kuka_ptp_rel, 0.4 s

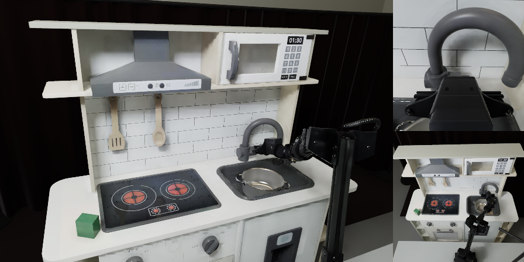R joints -31 20 13 108 28 -121, 439 -183 46, 94 -4 -34, -4 -100 1, 8. Camera -199 339 419, 84 -40 -37, -41 -91 4

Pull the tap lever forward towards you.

PTP_REL {A1 -0.48, A2 0.16, A3 1.84, A4 3.00, A5 1.03, A6 -3.76}
GRIP(4.2)
